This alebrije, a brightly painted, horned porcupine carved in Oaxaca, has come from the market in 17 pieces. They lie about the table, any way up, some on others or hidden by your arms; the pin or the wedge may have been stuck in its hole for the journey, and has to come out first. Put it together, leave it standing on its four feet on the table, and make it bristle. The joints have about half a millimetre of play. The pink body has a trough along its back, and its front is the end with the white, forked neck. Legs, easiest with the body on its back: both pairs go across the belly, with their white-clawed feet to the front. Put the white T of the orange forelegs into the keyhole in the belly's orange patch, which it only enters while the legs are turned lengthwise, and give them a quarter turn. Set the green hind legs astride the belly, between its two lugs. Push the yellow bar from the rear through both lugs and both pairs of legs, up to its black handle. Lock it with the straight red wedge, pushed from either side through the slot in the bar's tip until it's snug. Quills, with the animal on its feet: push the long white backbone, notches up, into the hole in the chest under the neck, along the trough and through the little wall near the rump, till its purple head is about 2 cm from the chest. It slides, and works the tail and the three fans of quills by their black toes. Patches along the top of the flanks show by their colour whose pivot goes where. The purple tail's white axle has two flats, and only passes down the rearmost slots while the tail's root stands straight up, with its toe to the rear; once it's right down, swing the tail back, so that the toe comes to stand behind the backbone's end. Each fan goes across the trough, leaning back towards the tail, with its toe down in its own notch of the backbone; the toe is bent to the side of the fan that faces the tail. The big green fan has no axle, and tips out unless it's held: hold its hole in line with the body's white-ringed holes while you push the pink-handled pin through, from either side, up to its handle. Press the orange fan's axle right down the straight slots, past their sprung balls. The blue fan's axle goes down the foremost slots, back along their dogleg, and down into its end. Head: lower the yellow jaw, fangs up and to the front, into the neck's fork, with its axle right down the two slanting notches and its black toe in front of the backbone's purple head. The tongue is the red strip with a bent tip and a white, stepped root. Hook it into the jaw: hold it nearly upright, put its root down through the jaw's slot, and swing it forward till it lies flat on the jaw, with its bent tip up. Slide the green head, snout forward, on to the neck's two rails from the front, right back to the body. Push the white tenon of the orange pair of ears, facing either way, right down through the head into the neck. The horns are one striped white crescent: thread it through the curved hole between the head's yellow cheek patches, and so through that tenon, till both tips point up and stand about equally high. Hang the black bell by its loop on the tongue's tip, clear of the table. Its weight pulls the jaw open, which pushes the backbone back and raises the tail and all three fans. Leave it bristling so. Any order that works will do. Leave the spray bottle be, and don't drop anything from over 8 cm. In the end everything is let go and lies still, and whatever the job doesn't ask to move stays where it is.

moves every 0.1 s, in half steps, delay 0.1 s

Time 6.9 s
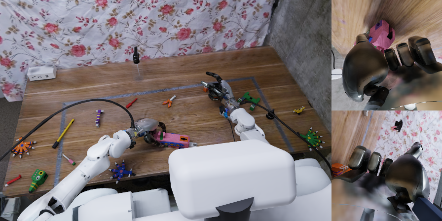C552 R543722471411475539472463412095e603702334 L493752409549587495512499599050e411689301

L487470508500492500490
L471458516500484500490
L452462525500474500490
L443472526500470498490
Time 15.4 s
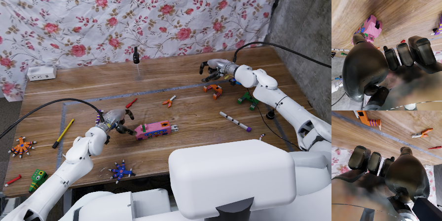C552 R542723477446584507508513401032e618674358 L460738416548587514473499596068e402680289

R497496508508486465500
R495498507508486465500
R491496507509486465500
R491496505508486465500
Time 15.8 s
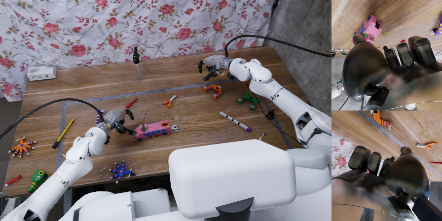C552 R543723479468594508521515403032e616669363 L460738416548587514473499596068e402680289

R491496505508486465500
R491496507509486465500
R491498505508486465500
R491500503508484465500
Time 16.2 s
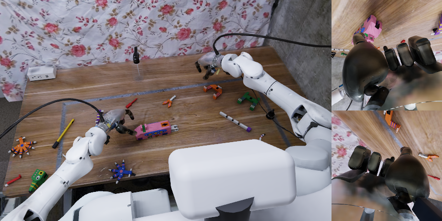C552 R542722480492599512533514407032e613665367 L460738416548587514473499596068e402680289

R493496507508484465500
R495498507508486463500
R493498505508486465500
R491500505508486465500
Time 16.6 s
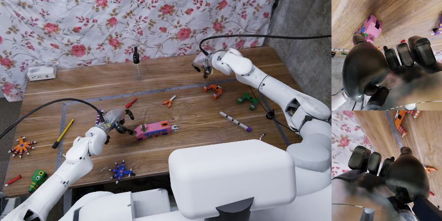C552 R542722482516597518545509411032e608662372 L460738416548587514473499596068e402680289

R497502506508488465500
R495500505507488467500
R495500503506490477500
R496500501502492484500
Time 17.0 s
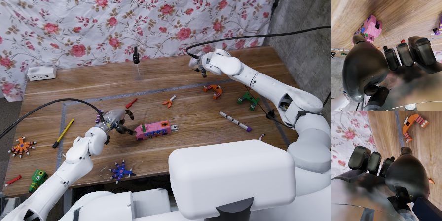C552 R541722483536590525554502416032e603659375 L460738416548587514473499596068e402680289

R500502500501496492500
hold
hold
hold
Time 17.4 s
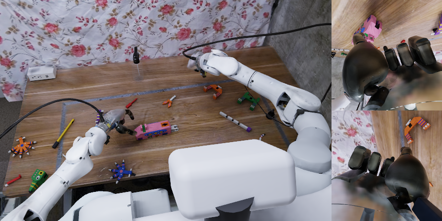C552 R541722483540588527556500417032e602659376 L460738416548587514473499596068e402680289

hold
R504512503
R507522505
R519546511
R522564514
R517550507
